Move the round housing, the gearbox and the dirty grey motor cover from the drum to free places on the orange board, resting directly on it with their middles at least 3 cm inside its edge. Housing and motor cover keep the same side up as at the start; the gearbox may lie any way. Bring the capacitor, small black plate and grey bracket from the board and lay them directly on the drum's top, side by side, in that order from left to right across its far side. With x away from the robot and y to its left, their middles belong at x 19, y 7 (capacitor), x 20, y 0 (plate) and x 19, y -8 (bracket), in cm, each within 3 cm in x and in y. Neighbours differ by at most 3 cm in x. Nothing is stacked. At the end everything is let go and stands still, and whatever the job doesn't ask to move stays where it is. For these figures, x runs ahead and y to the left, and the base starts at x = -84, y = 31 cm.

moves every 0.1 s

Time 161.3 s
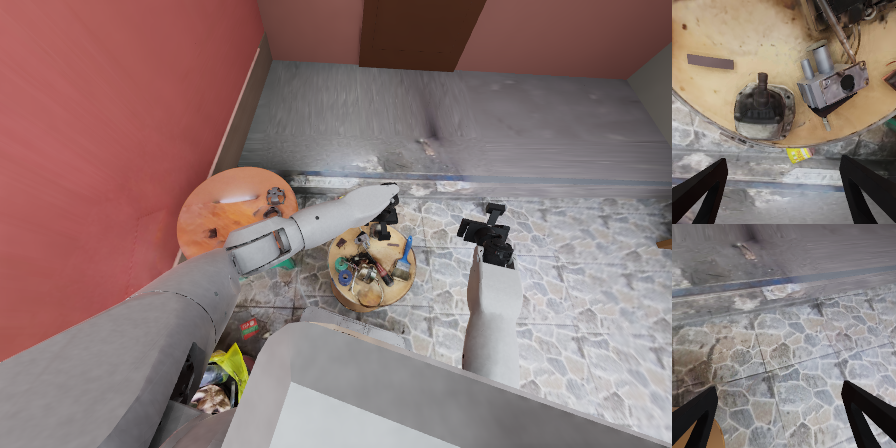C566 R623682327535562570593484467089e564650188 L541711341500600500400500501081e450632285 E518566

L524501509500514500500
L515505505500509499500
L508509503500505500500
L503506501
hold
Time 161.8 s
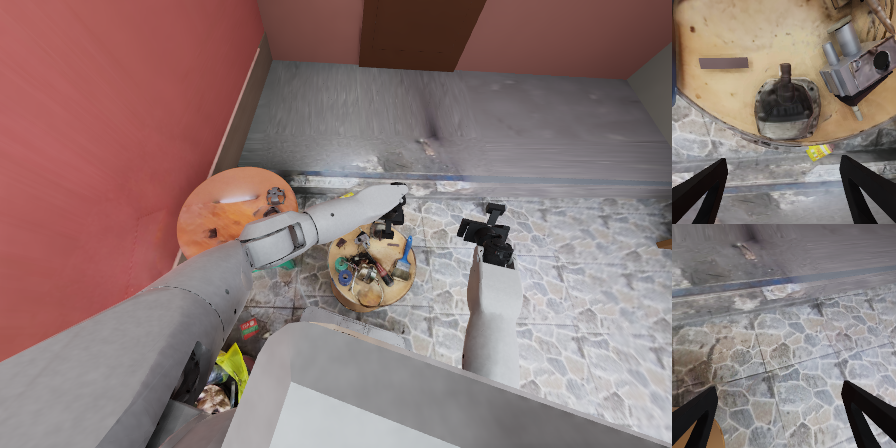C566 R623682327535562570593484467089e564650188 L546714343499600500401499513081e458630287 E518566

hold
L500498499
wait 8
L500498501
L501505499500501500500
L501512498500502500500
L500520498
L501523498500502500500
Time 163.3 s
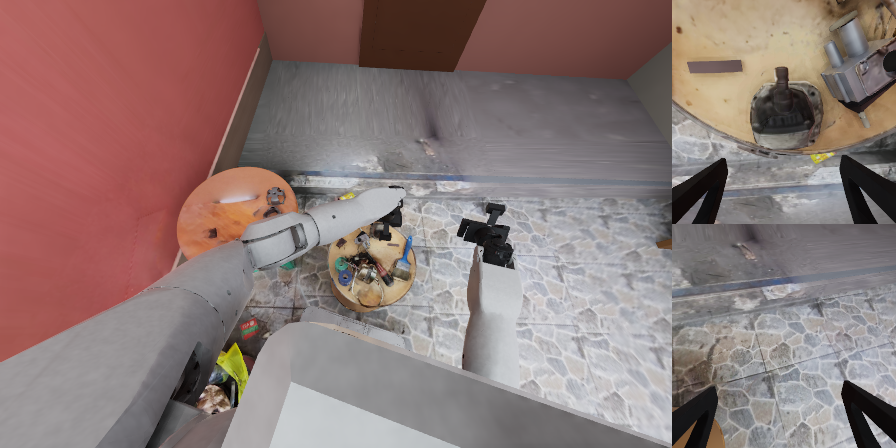C566 R623682327535562570593484467089e564650188 L546720343500600500401500515081e459630287 E518566

L502521498
L502517499
L501515501e510494504
L502515501e510494505
L501510504
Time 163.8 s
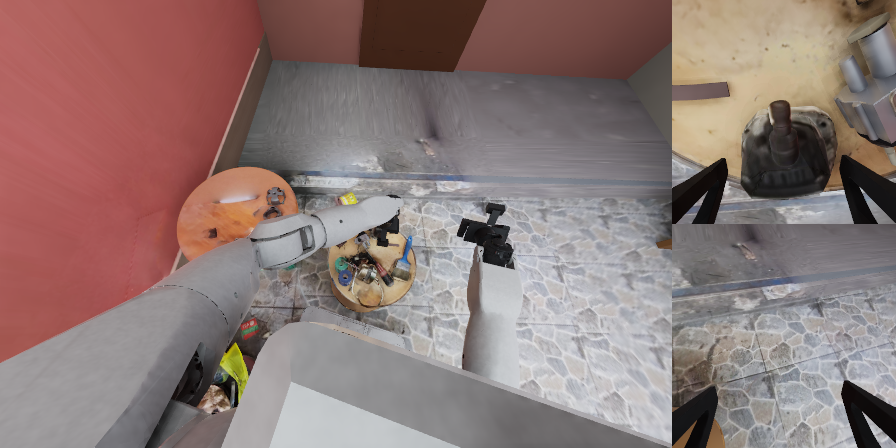C566 R623682327535562570593484467089e564650188 L546730341500600499401500517081e463630287 E518566

L502506504
L502502503
L502500501
L502498501500500500460
L501498502501500500460
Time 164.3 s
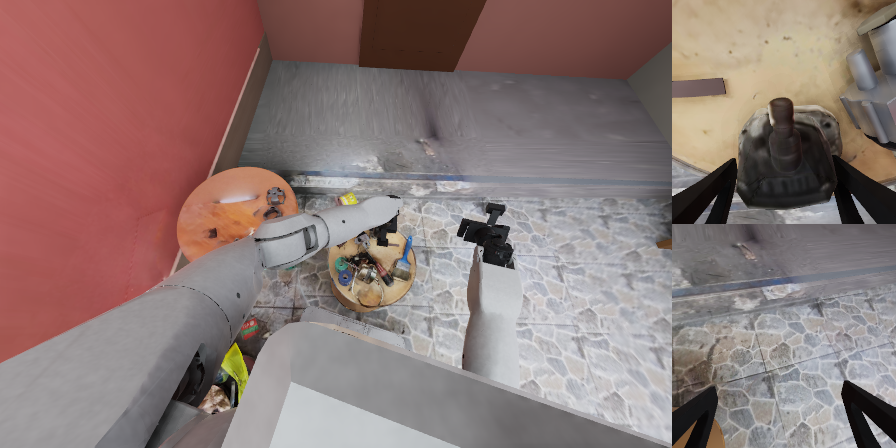C566 R623682327535562570593484467089e564650188 L546732342500600499401500516061e465630287 E518566

L501498502501499500460
L501498501500500500460
L501498501500500500460
L501498501501500500460
L502491501
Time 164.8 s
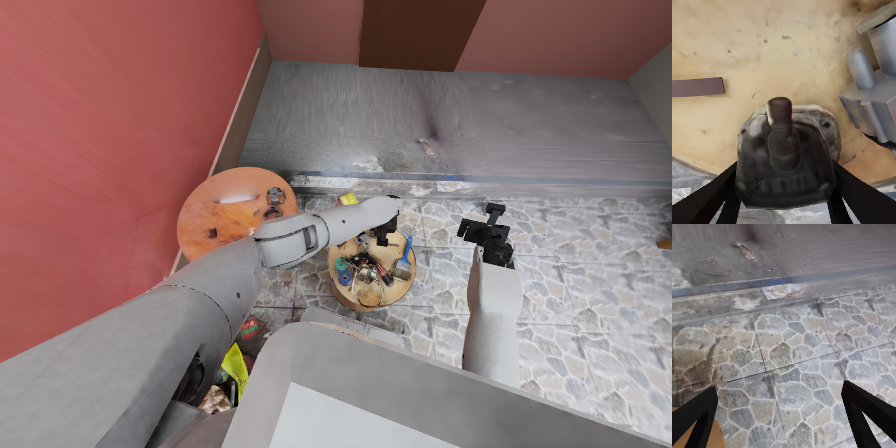C566 R623682327535562570593484467089e564650188 L546732342500600499401500517055e464630287 E518566

L502485502
L503477502
L502471505
L502469506
L501469506e488491511
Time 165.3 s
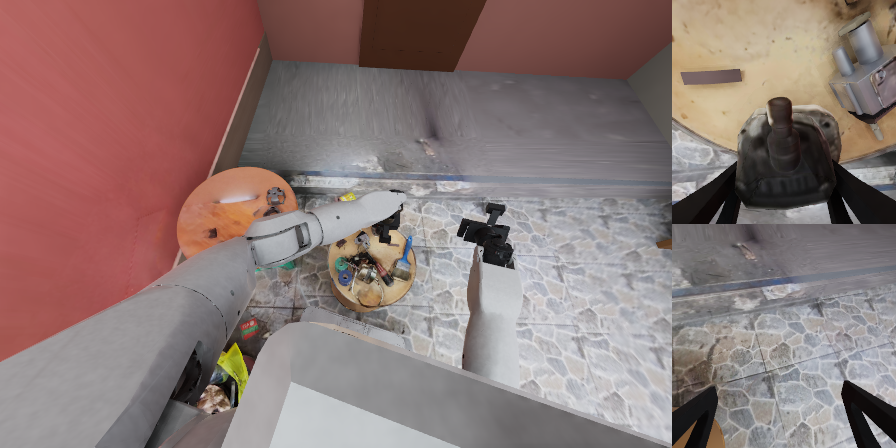C566 R623682327535562570593484467089e564650188 L547722341500600499401500517055e460629289 E518566

L501475505e491490511
L502478508
L501486508
L502492504
L502495503
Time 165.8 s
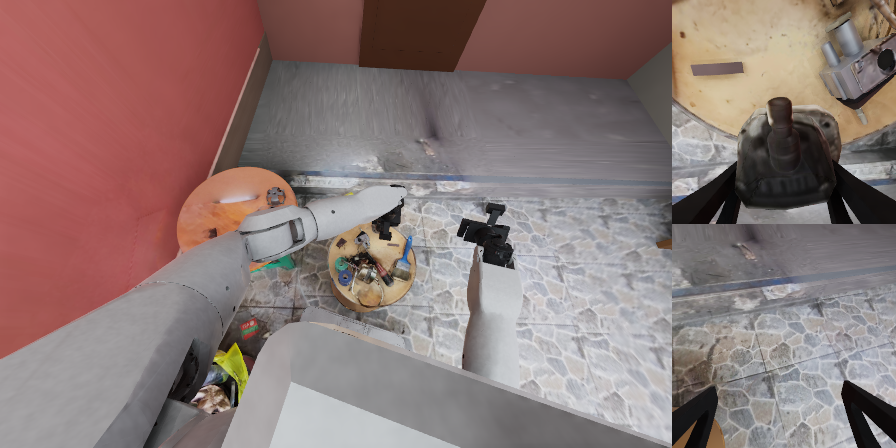C566 R623682327535562570593484467089e564650188 L546717343500600500401500517055e457628291 E518566

L502495503
L502495503
L502495503
L502495503
L502495503
L502495503
L502495502
L502496501
L501497500
L501498499
L501498499
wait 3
L493496501499498500490
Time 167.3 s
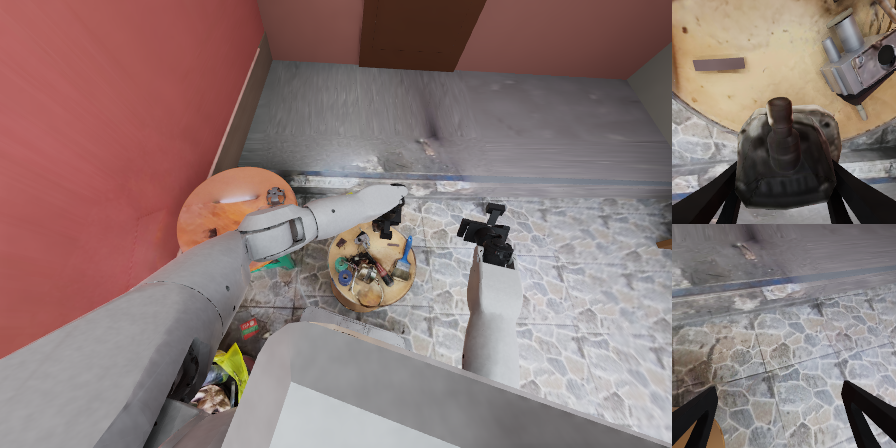C566 R623682327535562570593484467089e564650188 L547716343500600500401500516055e456627291 E518566

L485494503499495500490
L474491505500493500490
L459492508500491502490
L446490509500488502490
L440488509500486501490
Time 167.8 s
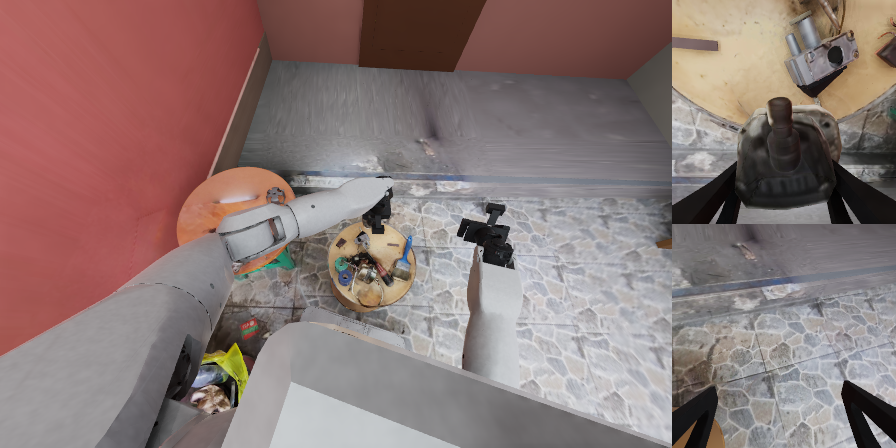C566 R623682327535562570593484467089e564650188 L533709347501600500400501501055e443627291 E518566

L434486510500484501490
L429485511500483501490
L427485512500483501490
L427487511500483501490
L426490510500483502490
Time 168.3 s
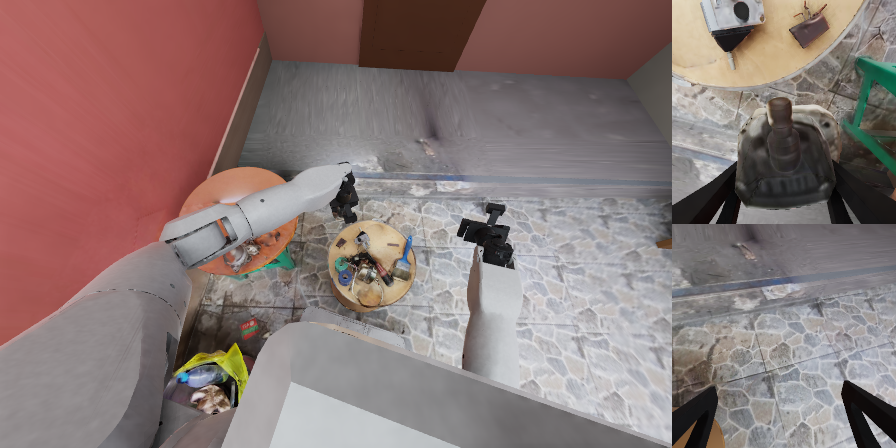C566 R623682327535562570593484467089e564650188 L501700354501600500404501470055e418623287 E518566

L427491509499483501490
L427492510499483501490
L427493511500483502490
L426496511500483502490
L427498510500483501490
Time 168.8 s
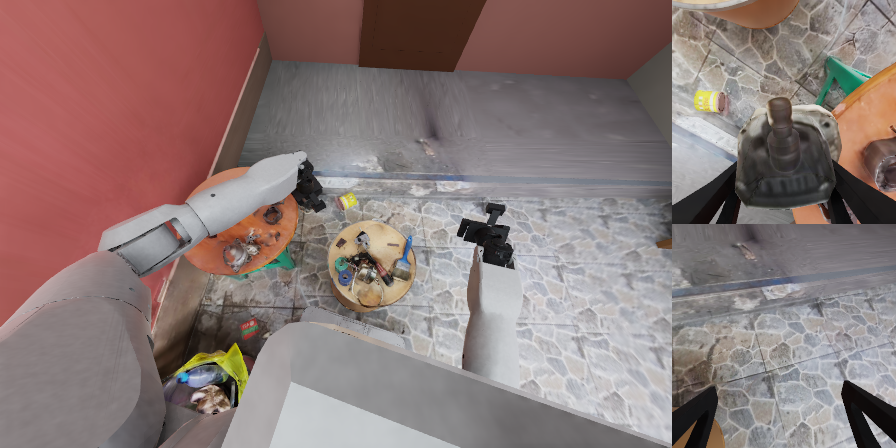C566 R623682327535562570593484467089e564650188 L468696360501600500418501443055e398615282 E518566

L427500510499482501490
L425502510499482501490
L426502511500482501490
L425502510500482502490
L425502510499482502490
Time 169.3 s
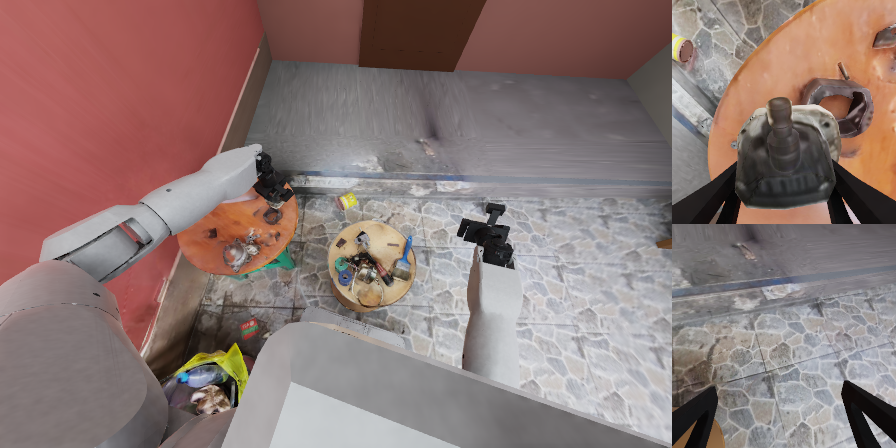C566 R623682327535562570593484467089e564650188 L435696366501600499440500420055e385607277 E518566

L427501511500482501490
L433503510500484501490
L438505508500485502490
L453514505500489501490
L464522504500492501490
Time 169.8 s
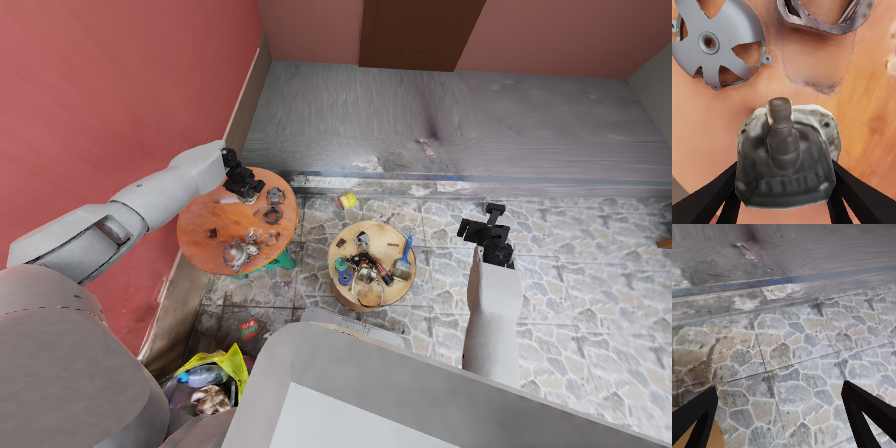C566 R623682327535562570593484467089e564650188 L407699372500600500462500408055e380604275 E518566

L479528501499495500490
L491529500
L499522501
L500515501
L498510501
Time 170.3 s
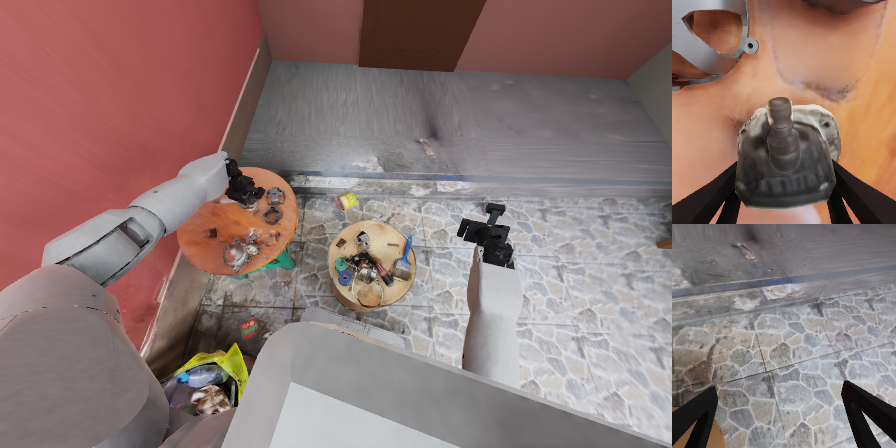C566 R623682327535562570593484467089e564650188 L405711371501600499464499407055e386609276 E518566

L496508502
L496505502
L498502501
L497499501500500501524
L497498501501500501524
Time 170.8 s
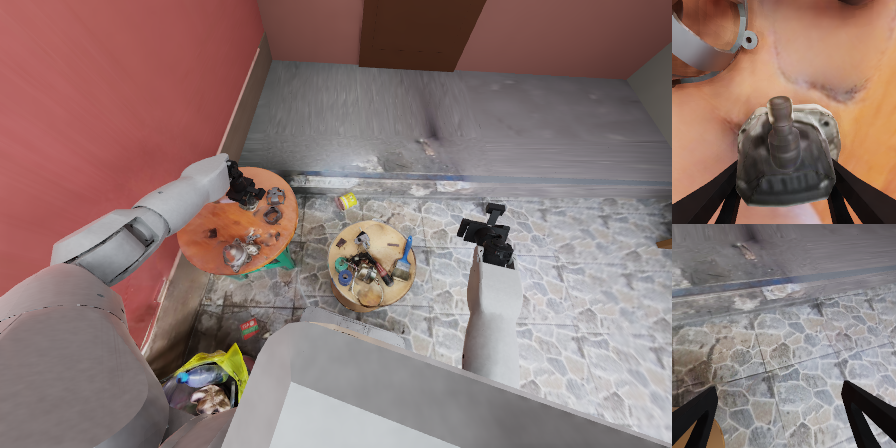C566 R623682327535562570593484467089e564650188 L404713372500600499465499406065e387610276 E518566

L497498500500500500521
L496500498
L496500498
L496500498
L496500498
L496501498
L496501498
L496500498
L496500498
L497500498
L497501498
L497501497
L497500497
L496500498
L495501497
L496501497
L496501498
L496501497
L497500498
L497493498
L496486497
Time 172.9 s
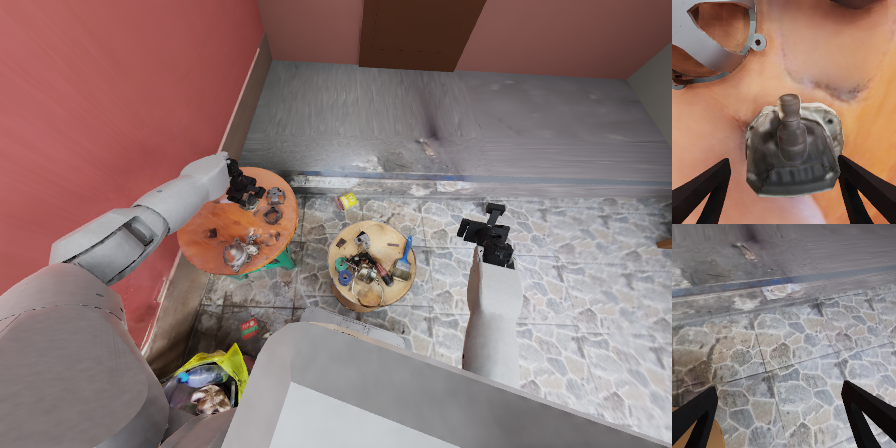C566 R623682327535562570593484467089e564650188 L405711373501600500465500406077e386609276 E518566

L495475497
L492469497
L493468491500498503460
L496469487499495503460
L501479475498491504474
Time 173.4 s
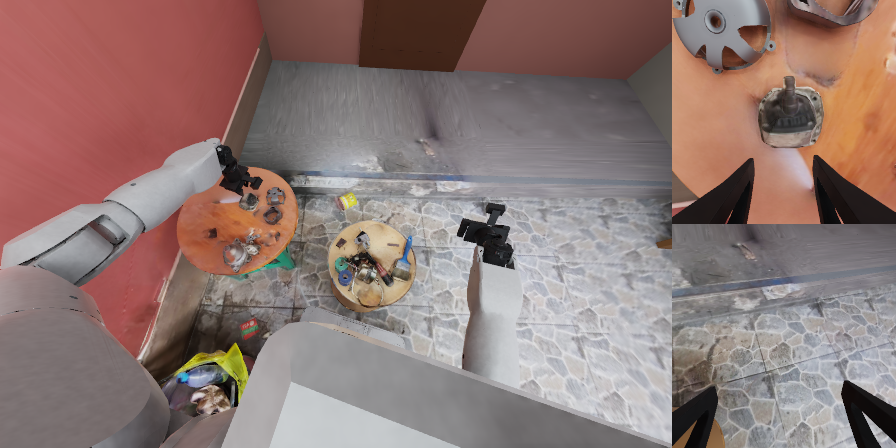C566 R623682327535562570593484467089e564650188 L406695372499600501470501404038e378602273 E518566

L503488469498487505495
L508498457497483506500
L512505450497480506500
L515506444497478507500
L515506441498477508500
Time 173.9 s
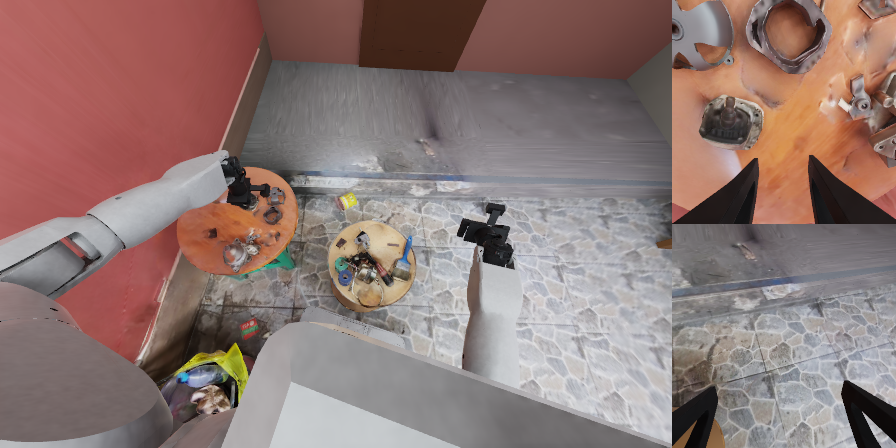C566 R623682327535562570593484467089e564650188 L413692352490599496507497400036e371599265 E518566

L514505447499479508500
L511505453499482507500
L508510463499486506500
L506515470500488505500
L507527476499493503500e534560453
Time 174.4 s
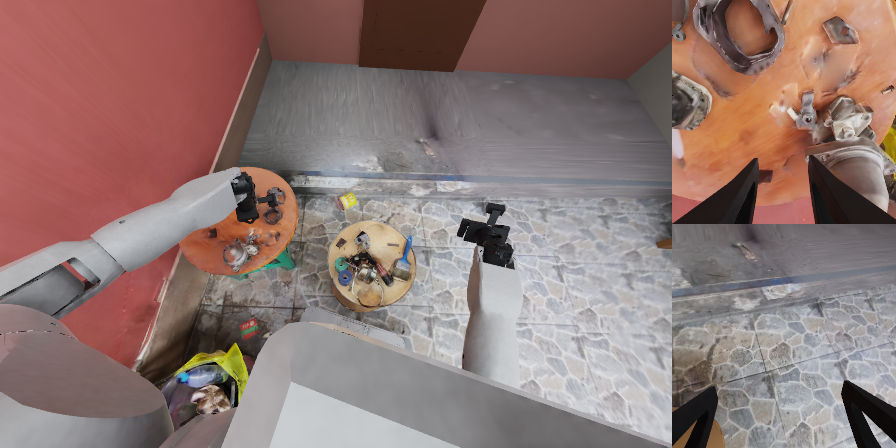C566 R623682327535562570593484467089e564650188 L417692339481598496532502405036e372605255 E518566

L506538474498494501500e535555457
L504538477497495501500e532544466
L501534481497497500500e527533474
L501522487e515518485
L500510491
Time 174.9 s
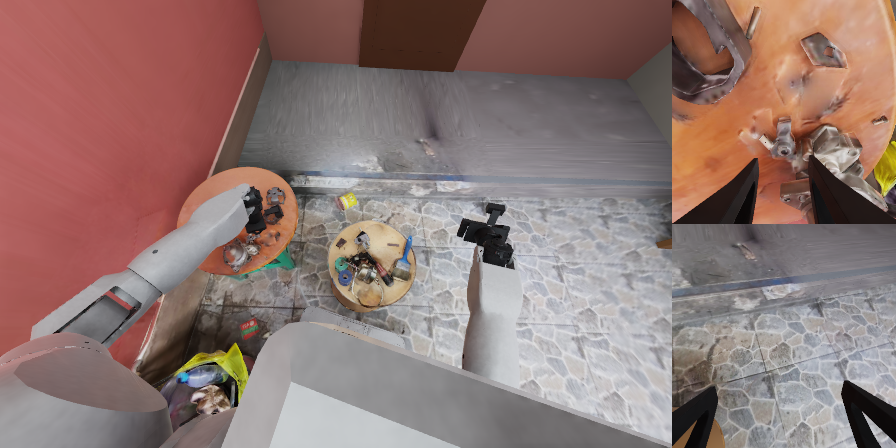C566 R623682327535562570593484467089e564650188 L420704332482598493537500407036e382621244 E518566

L495502497
L495500498
L497500498
L497501498
L496501497
L497501497
L496501498
L496501498
L497501498
L497501498
L497501498
L497500498
L498499499
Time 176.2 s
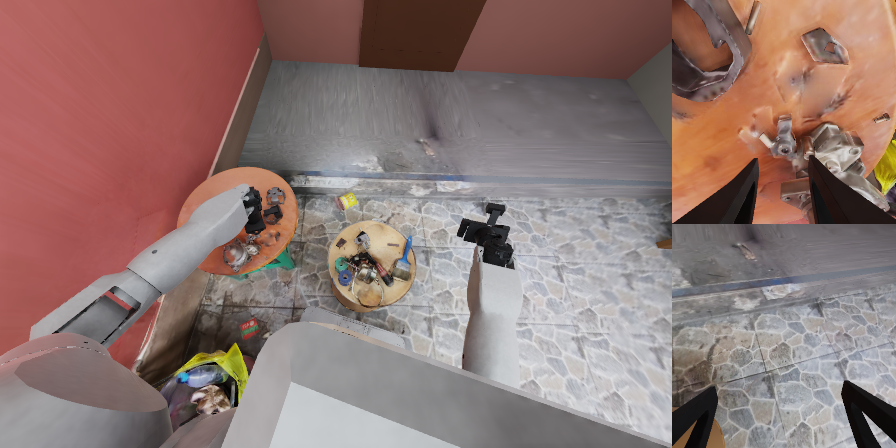C566 R623682327535562570593484467089e564650188 L419704333482598493537500407036e382621244 E518566

L498499499
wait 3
L498506498500502501500
L496512497500503501500
L497521497500503500500
L499526496e522519488
L502525495e525522487
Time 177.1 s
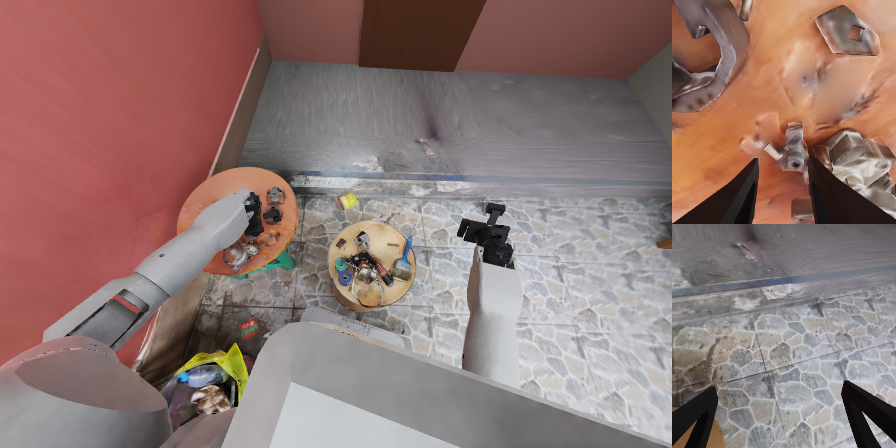C566 R623682327535562570593484467089e564650188 L416712333479598495533502406036e386624242 E518566

L506523494
L506518494
L501511500
L501503503e511507497
L500500504e509506496
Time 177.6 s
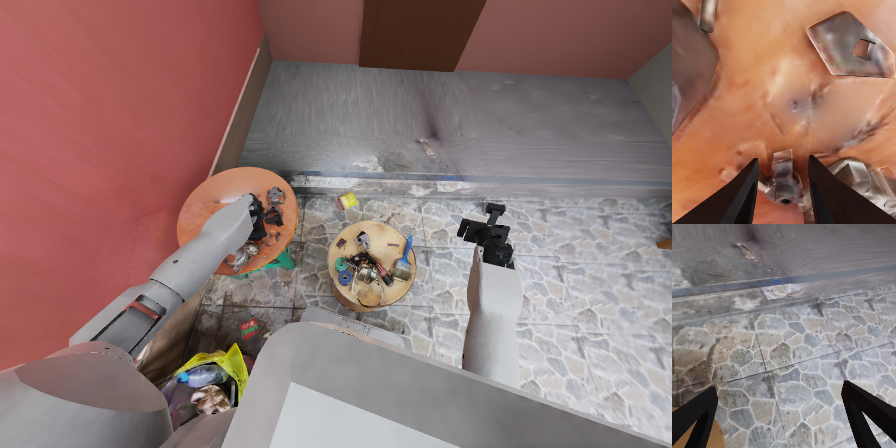C566 R623682327535562570593484467089e564650188 L417718332480598493533500406036e392629240 E518566

L503501500500501500465
L504501497499501499465
L502500500501501500479
L501500499500500500482
L501500500500500500482
L501500500500500500483
L503495501
L505490503
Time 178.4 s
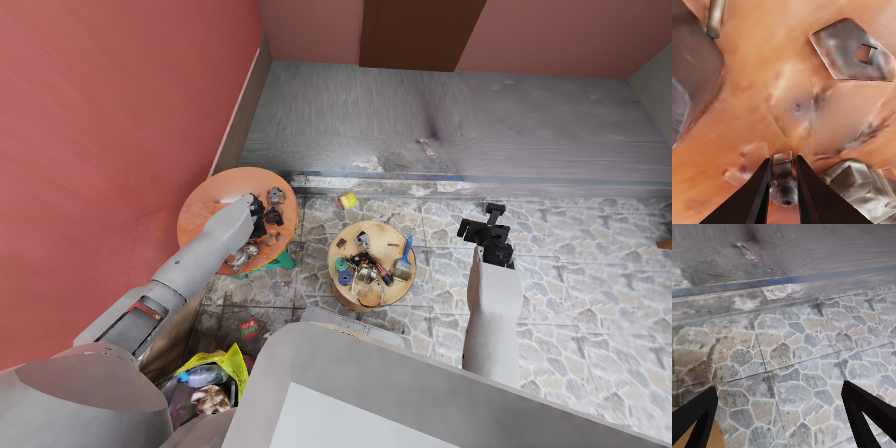C566 R623682327535562570593484467089e564650188 L418718332481598493533499405019e393630240 E518566

L507483504
L506478506e504501498
L505474508e504502498
L508475506
L511482499
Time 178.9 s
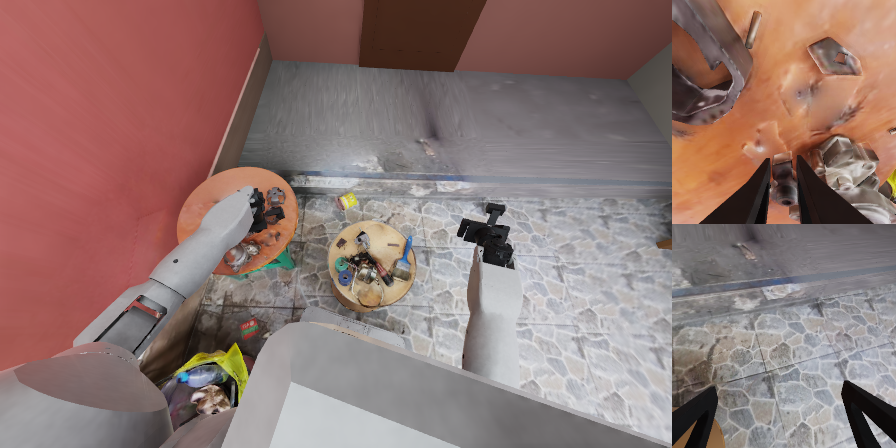C566 R623682327535562570593484467089e564650188 L421708334481598493532499405019e393630240 E518566

L504486501
L500491502e502500498
L500496500e504502497
L502498499
L504500497
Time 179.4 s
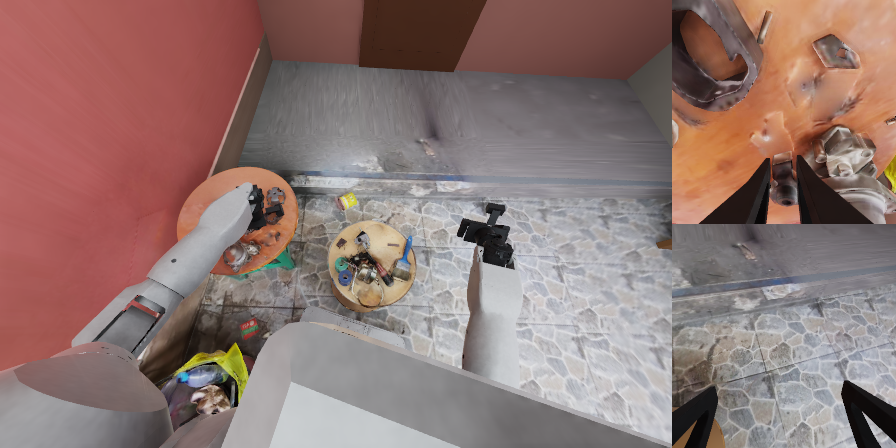C566 R623682327535562570593484467089e564650188 L420704336480598494533501406019e392630240 E518566

L502500497
L502500498
L502500498
L502500498
L502500498
L502499498
L502499498
L501499498
L501499499
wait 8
L508499500500502500490
L516499500500505500490
L529498501501509499490
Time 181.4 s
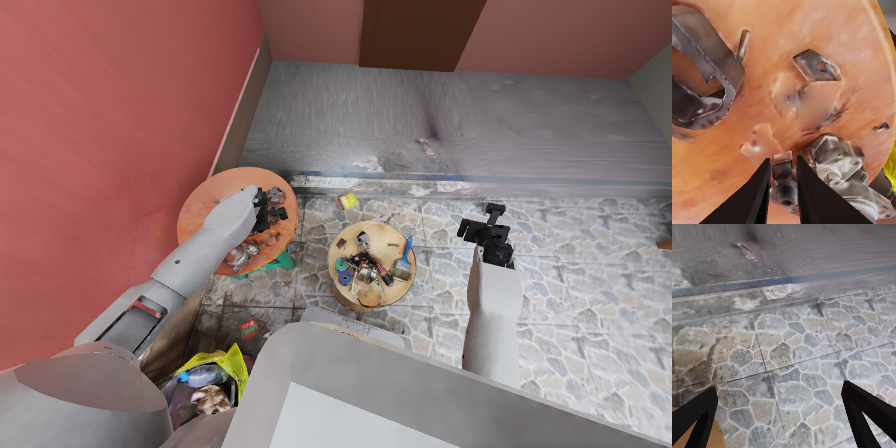C566 R623682327535562570593484467089e564650188 L425706333480598493528499404019e394631241 E518566

L537495504501511498490
L548494506501514498490
L556494506501516498490e521510512
L564494507502518498490e525511515
L570495507502519497490
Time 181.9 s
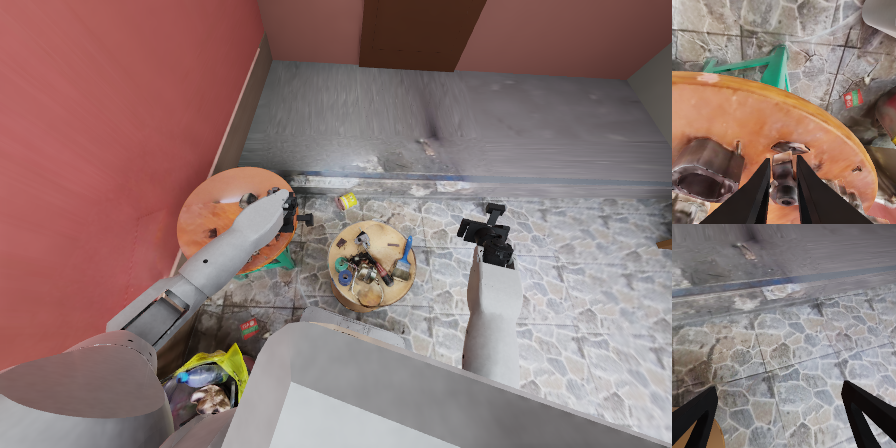C566 R623682327535562570593484467089e564650188 L451707333481598498500498400019e402635246 E518566

L571496506501519497490
L568495509502519498490
L568496510502519499490
L569498509502519499490e531503531
L570500508501519499490e533501531
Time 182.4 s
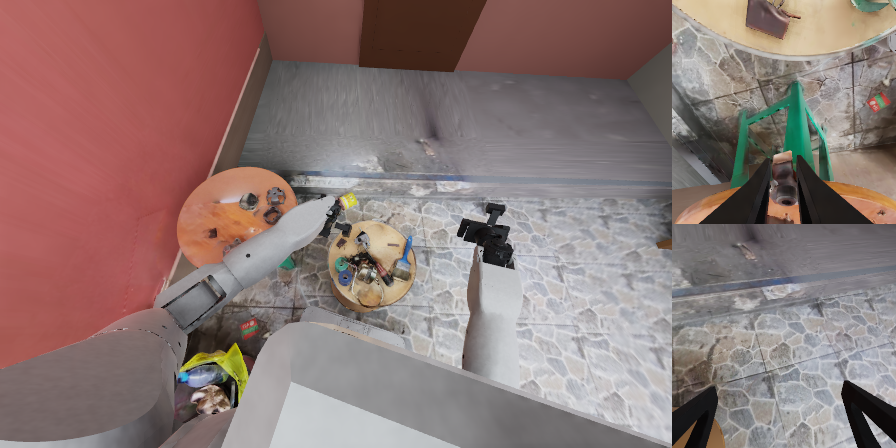C566 R623682327535562570593484467089e564650188 L486709332484599504465498406019e418639256 E518566

L568500511502520499490
L566501514503519500490
L570503510503519499490
L573505506502519499490
L571506506502519500490e550496524
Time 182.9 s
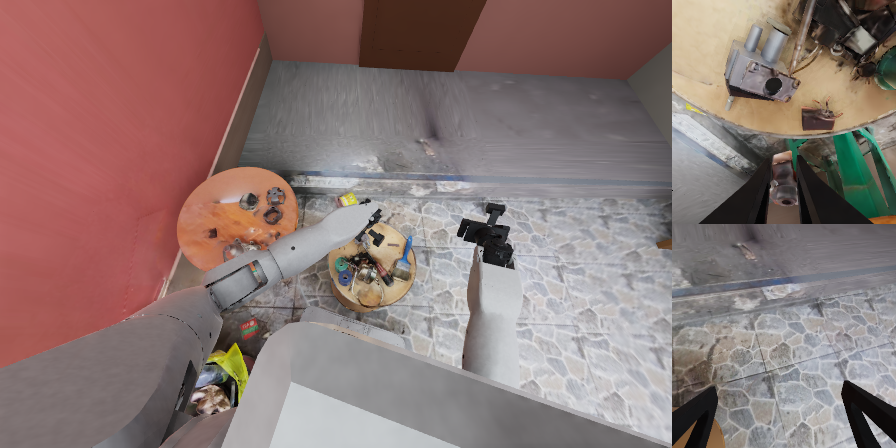C566 R623682327535562570593484467089e564650188 L519714333486598511435499424019e439641266 E518566

L566506508502518501490e549494523
L562505510502516500490
L549513510502512500490
L538521506502510500490
L522530502501506501490
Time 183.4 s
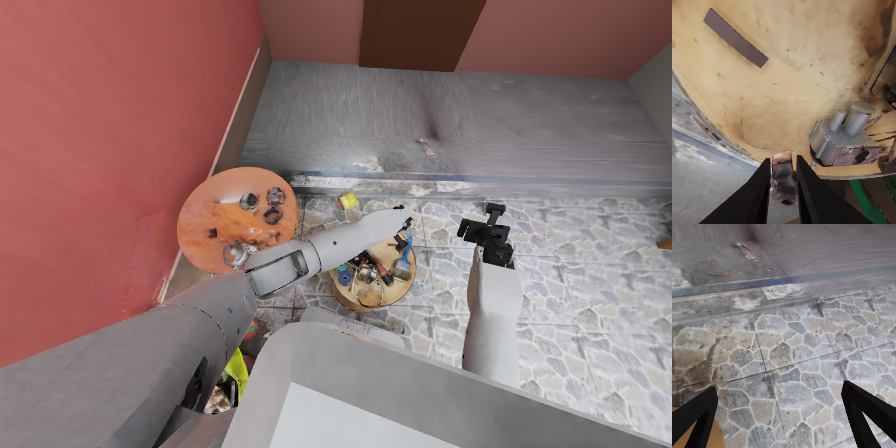C566 R623682327535562570593484467089e564650188 L544722335489598516419500442019e460639272 E518566

L510535501
L502529503
L501521503
L502513504
L502508504
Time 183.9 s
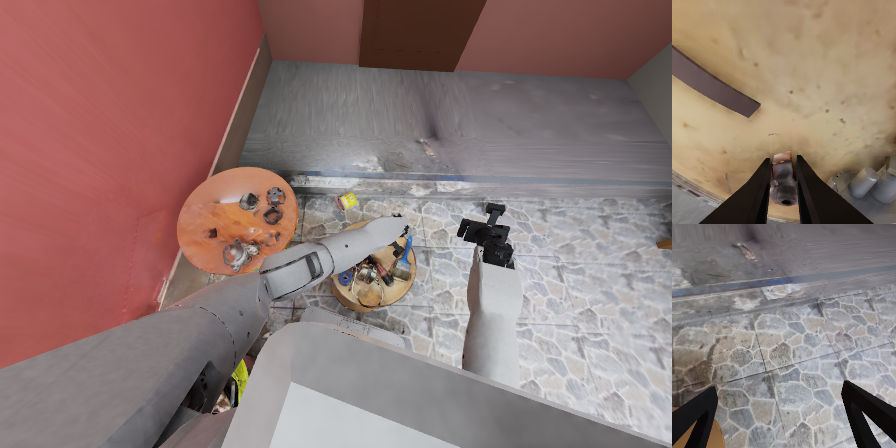C566 R623682327535562570593484467089e564650188 L544736335487598516418499442019e468639270 E518566

L503503503
L501501502
L499501501500501499518
L499501500500501499518
L499500500500501499516
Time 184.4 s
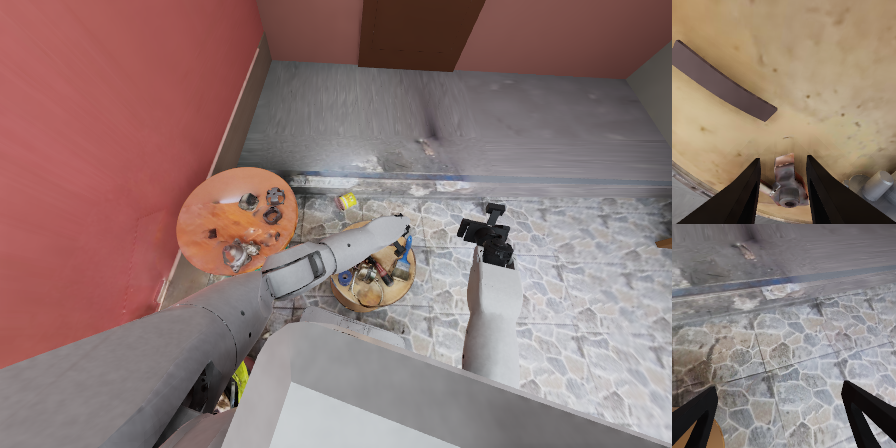C566 R623682327535562570593484467089e564650188 L546736335489598516418500443033e470639271 E518566

hold
L497501500
L497501500
L497500500
hold
L497501500
L497501500
L498501500
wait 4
L499493500
L499486500
L497475500
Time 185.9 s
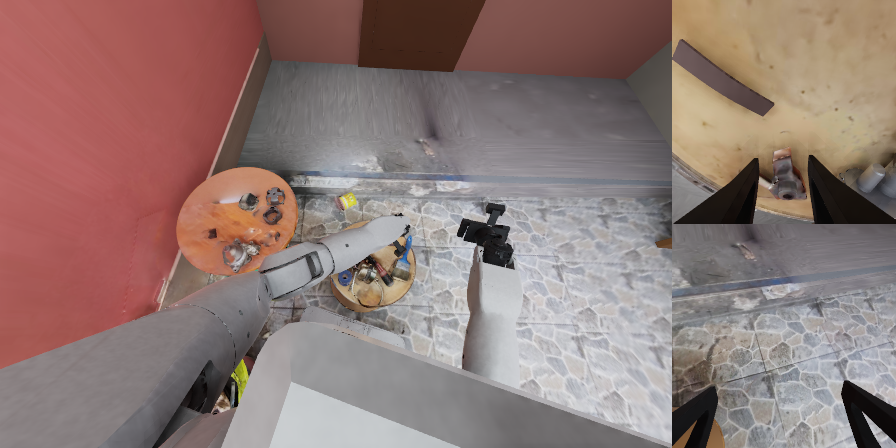C566 R623682327535562570593484467089e564650188 L545733335489598516417500444035e467639271 E518566

L498468502
L497462503
L496460502
L487467501497503499540
L479475500495505498540
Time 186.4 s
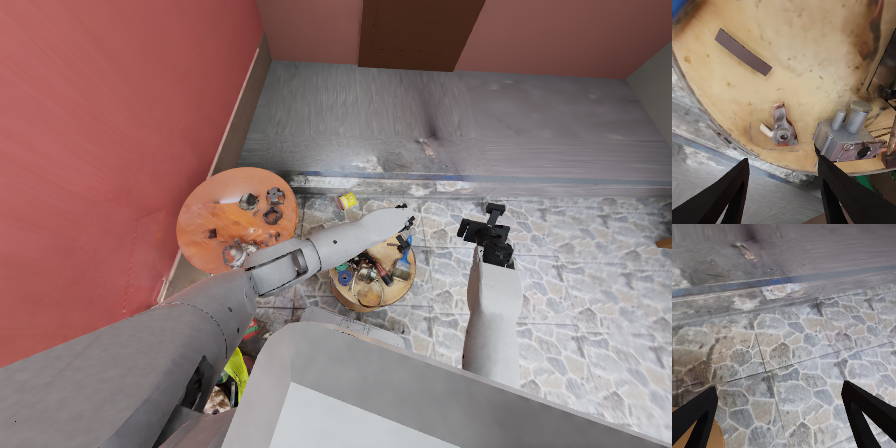C566 R623682327535562570593484467089e564650188 L544717334491599514415500447059e457639273 E518566

L467486498493508497538
L458494496491510496518
L458500495492510496508
L462502497494508497500
L476503499496506498500
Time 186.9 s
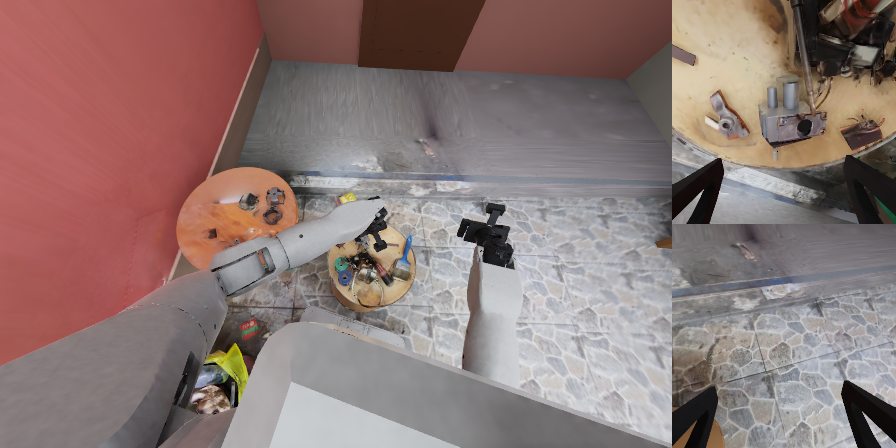C566 R623682327535562570593484467089e564650188 L526716332498600501408499462087e440638273 E518566

L488503500497504498500
L498500500
L499498501
L500497501
L500497501
L500497501
L500497501
L500498500
L500498500
L500498500
L500498500
L500498500
L500498500
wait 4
L500506501
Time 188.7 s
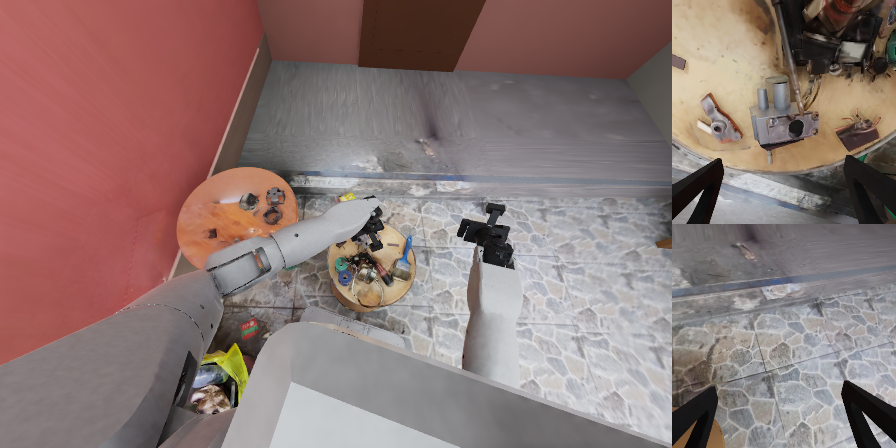C566 R623682327535562570593484467089e564650188 L525717332500600500407500464087e438638273 E518566

L500514501
L500523500
L501527499
L503525498
L503521499
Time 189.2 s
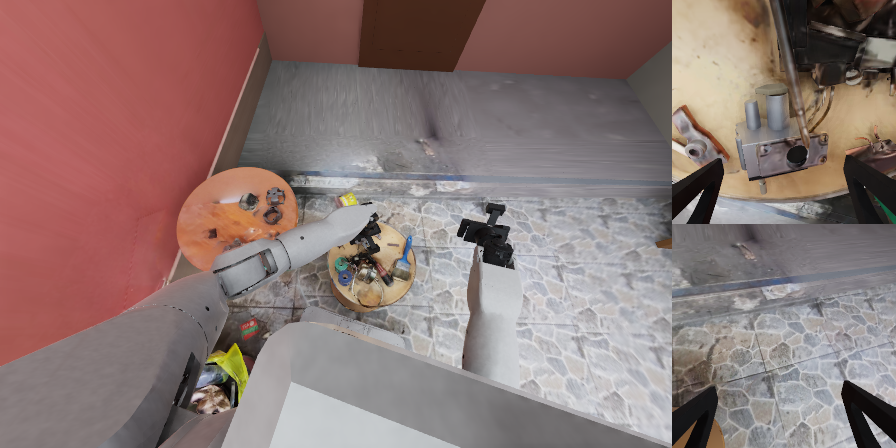C566 R623682327535562570593484467089e564650188 L524729332500600499407500463087e441639272 E518566

L502515500
L502511501
L502504502
L503499502
L502498502501500500460
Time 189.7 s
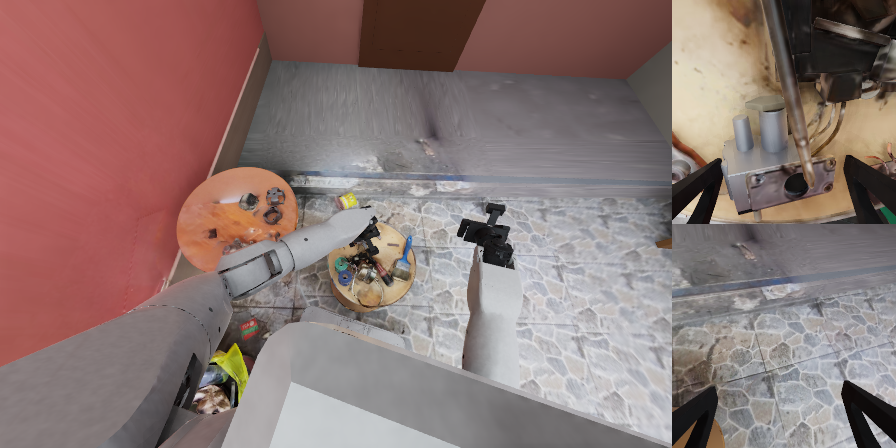C566 R623682327535562570593484467089e564650188 L524734332500600499407499463080e443639272 E518566

L502497502501500500460
L502497501501500500460
L502498501500500500460
L501498501500500500460
L502498501500500500460
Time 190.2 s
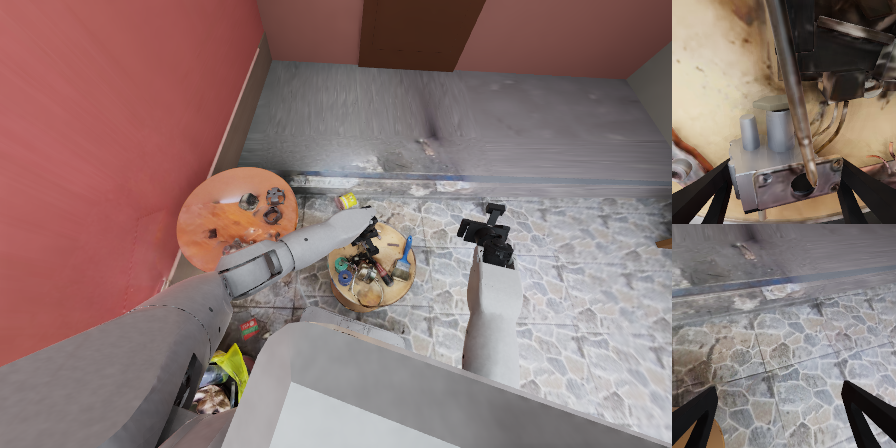C566 R623682327535562570593484467089e564650188 L524733332500600499407500463071e443639272 E518566

L501493506
L500488512
L498480514
L498473516
L497467514
L497465511
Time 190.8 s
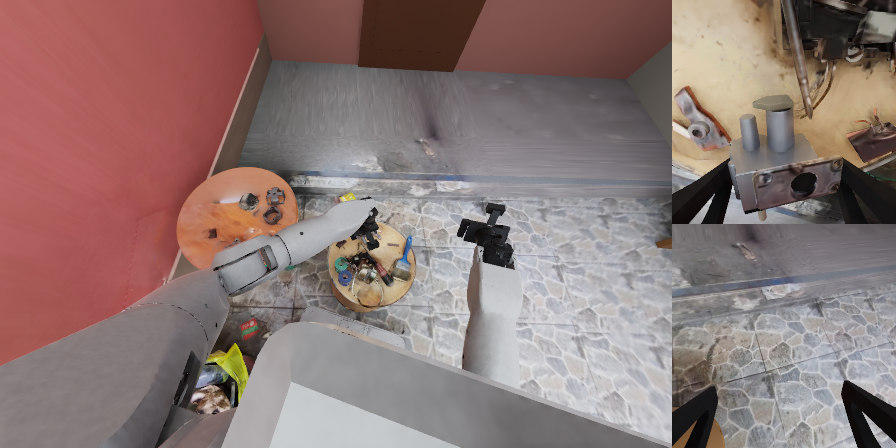C566 R623682327535562570593484467089e564650188 L523724336500600499407499463071e441638274 E518566

L498472508
L499479507
L499488505
L500493503
L501496503
